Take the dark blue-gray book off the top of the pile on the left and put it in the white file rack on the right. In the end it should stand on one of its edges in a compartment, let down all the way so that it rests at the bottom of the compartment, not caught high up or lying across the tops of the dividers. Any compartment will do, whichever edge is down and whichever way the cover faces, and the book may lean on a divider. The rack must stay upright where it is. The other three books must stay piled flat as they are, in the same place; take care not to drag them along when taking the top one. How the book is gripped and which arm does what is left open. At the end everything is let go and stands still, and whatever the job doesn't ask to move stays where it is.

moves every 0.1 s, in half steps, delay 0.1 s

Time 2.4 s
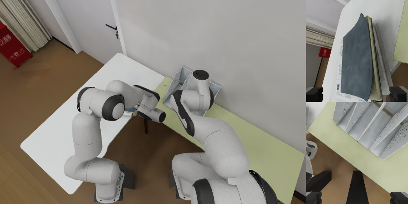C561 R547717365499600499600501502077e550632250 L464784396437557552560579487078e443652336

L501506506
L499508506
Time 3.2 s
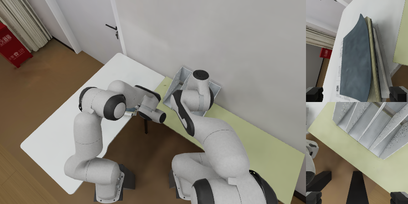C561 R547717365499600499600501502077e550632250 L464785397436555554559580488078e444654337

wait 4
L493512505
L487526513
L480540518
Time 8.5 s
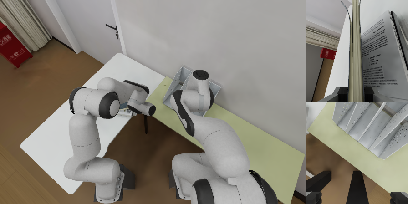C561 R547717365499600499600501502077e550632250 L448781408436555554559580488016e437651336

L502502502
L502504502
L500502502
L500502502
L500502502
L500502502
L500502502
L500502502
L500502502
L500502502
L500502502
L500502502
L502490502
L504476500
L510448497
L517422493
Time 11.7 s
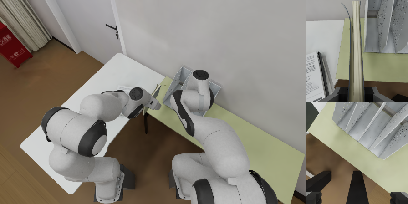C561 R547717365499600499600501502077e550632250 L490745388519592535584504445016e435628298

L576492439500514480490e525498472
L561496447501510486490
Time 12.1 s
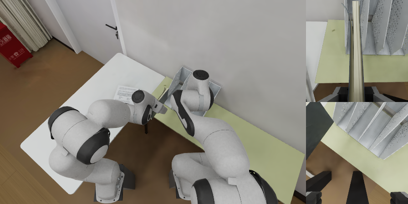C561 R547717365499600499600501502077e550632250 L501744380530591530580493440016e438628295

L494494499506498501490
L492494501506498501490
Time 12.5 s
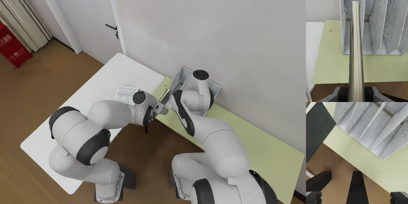C561 R547717365499600499600501502077e550632250 L502744379530590530579493440016e438628295

L492496499
L492498499
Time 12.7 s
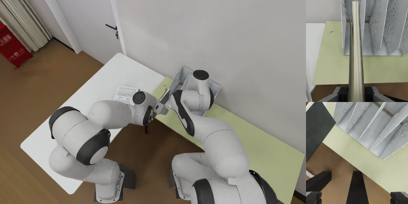C561 R547717365499600499600501502077e550632250 L502744379530590531580494440016e438628295

L494498497
L496496498
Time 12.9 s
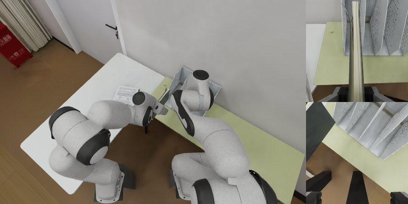C561 R547717365499600499600501502077e550632250 L502744379530590532579495440016e438628295

L500496498
hold
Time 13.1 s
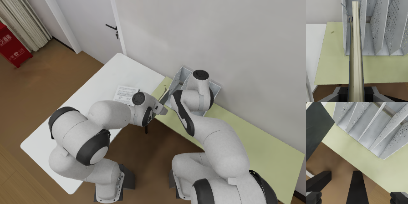C561 R547717365499600499600501502077e550632250 L501744379530590532580495440016e438628295

hold
hold
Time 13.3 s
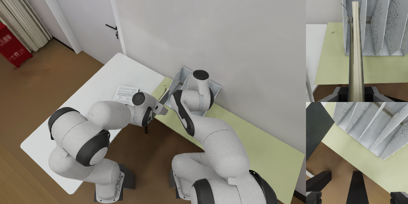C561 R547717365499600499600501502077e550632250 L501744379530590533580495440016e438628294

hold
hold
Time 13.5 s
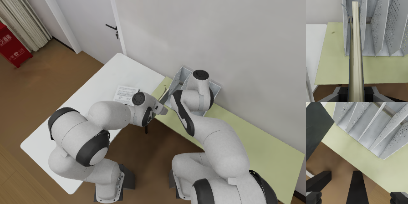C561 R547717365499600499600501502077e550632250 L501744379530590533580495440016e438628294

L507506509
L514510517
L531520535
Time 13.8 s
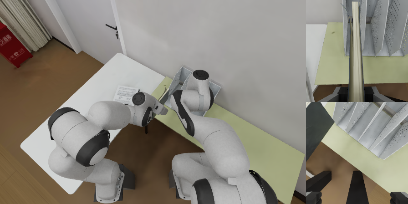C561 R547717365499600499600501502077e550632250 L501743379530590533580496440016e438628294

L543530552
L567546578498502498490
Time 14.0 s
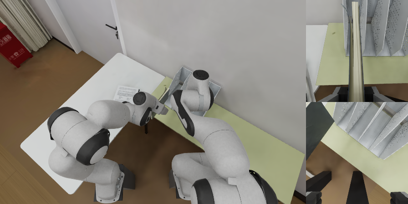C561 R547717365499600499600501502077e550632250 L502744381528590533580497440016e438628296

L583560598
L594572611
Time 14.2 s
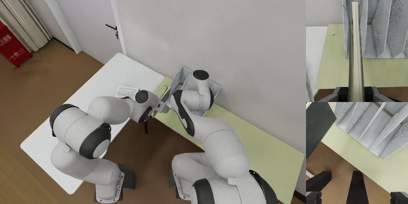C561 R547717365499600499600501502077e550632250 L505745384528590534580497440016e439630301

L600580618498504498490
L597586621
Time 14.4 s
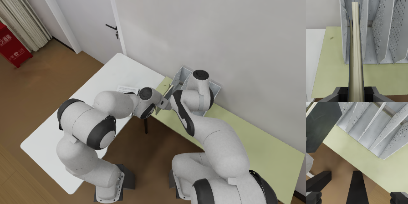C561 R547717365499600499600501502077e550632250 L510748391529590533580497439016e442633308

L595590623
L591594623494500495490
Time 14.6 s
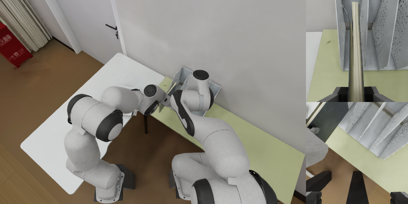C561 R547717365499600499600501502077e550632250 L516752398530589533579497439016e447638315

L587596621493500493490
L578596612489500491490
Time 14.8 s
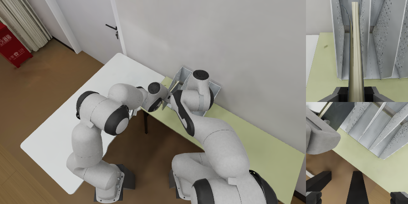C561 R547717365499600499600501502077e550632250 L522757405531589533579495439016e451643322

L571594603487502489490
L558588588487502487490
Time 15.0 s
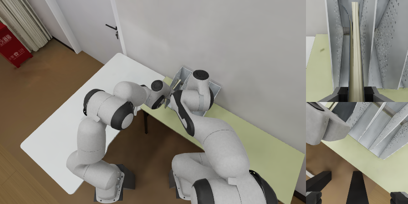C561 R547717365499600499600501502077e550632250 L527762411532589532579493440016e453650329

L545582578487504487490
L535574561489504489490
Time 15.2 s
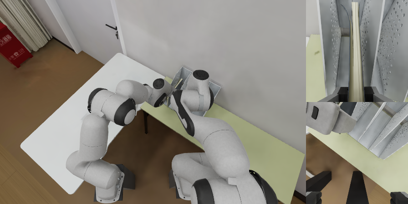C561 R547717365499600499600501502077e550632250 L531767416535589530579489440016e454656335

L527566551491504491490
L523556538493504493490
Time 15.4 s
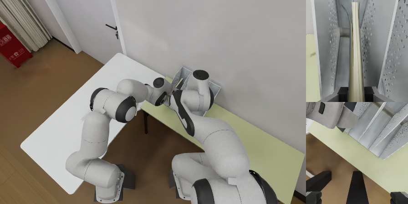C561 R547717365499600499600501502077e550632250 L532771420537588529579487440016e454661339

L520548528494504495490
L516540522494504497490
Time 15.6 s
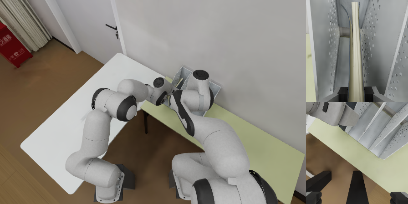C561 R547717365499600499600501502077e550632250 L533774422538588528579485440016e454664341

L512534517494504497490
L511528515494504497490
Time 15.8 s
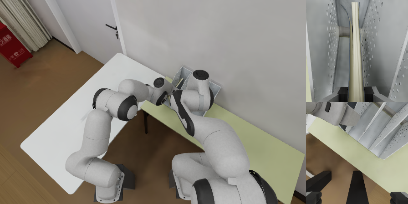C561 R547717365499600499600501502077e550632250 L534775423538588528579485440016e454666342

L509524513494504499490
L507522511494504499490
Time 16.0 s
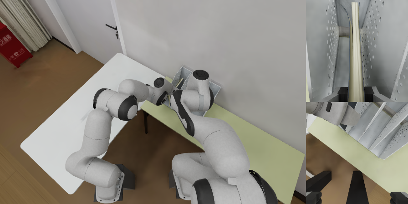C561 R547717365499600499600501502077e550632250 L534776423538588528579485441016e454666342

L507522509494504499490
L507522509496504500490
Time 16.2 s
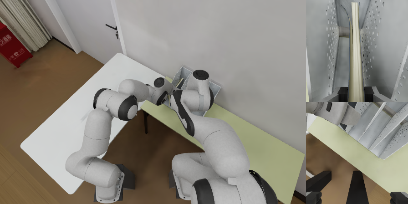C561 R547717365499600499600501502077e550632250 L534776423538588528579484441016e454667343

L505520509
L503516506
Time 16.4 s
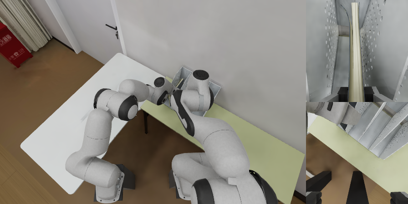C561 R547717365499600499600501502077e550632250 L534777424538588527579484441016e455668343

L502510504
hold
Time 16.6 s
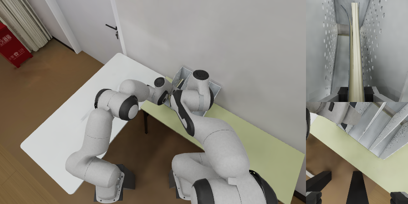C561 R547717365499600499600501502077e550632250 L535778424539588526578483440016e455669344

hold
hold
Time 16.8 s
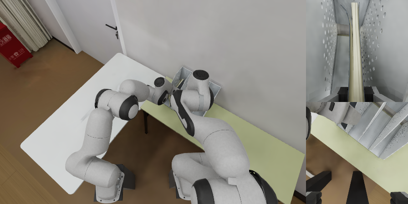C561 R547717365499600499600501502077e550632250 L535779425539588526578483440016e455670344

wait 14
L498498498500500500514
L498498498500500500510
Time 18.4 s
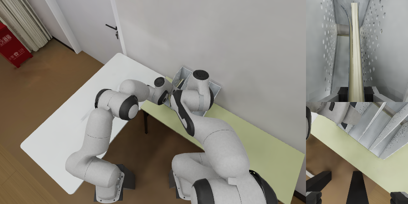C561 R547717365499600499600501502077e550632250 L535779425539588526578483439016e455670344

L498498498500500500510
hold
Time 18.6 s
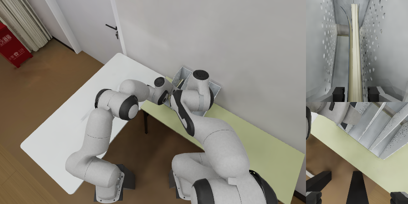C561 R547717365499600499600501502077e550632250 L535778425539588526578483439027e455670344

hold
L498502498
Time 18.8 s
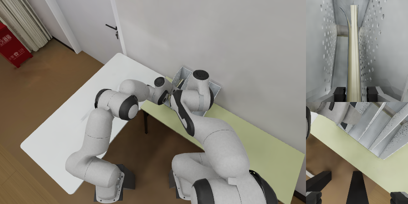C561 R547717365499600499600501502077e550632250 L535778425539588526578483439024e455669344

hold
hold
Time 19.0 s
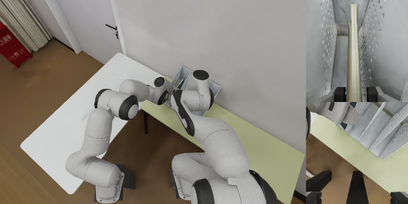C561 R547717365499600499600501502077e550632250 L535778424539588526578483439024e455669344

L498494500
L496488498
L495474491
L491462487
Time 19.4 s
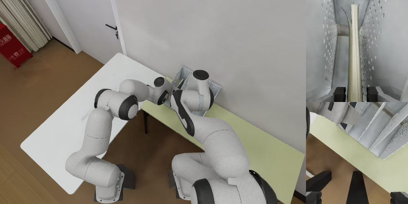C561 R547717365499600499600501502077e550632250 L535778424539588526578483439024e454669344

L488442479
L482426474
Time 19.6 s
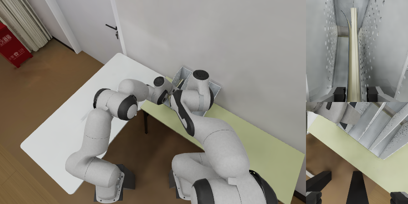C561 R547717365499600499600501502077e550632250 L534775424539588526578483439024e454667343

L477410468
L471400461
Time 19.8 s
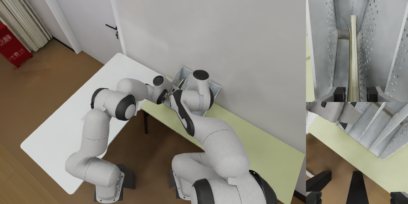C561 R547717365499600499600501502077e550632250 L533770423540588527577483439024e452663341

L471406461
L473416463
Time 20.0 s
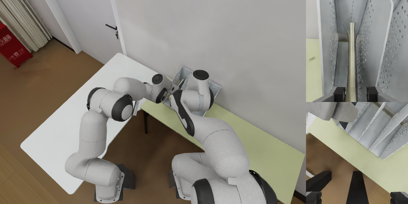C561 R547717365499600499600501502077e550632250 L532763421540588527578483439024e450657338

L479440470
L484460476
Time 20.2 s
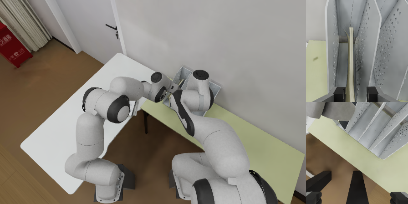C561 R547717365499600499600501502077e550632250 L530756418540588527578483439024e448652334

L489480485
L495494491
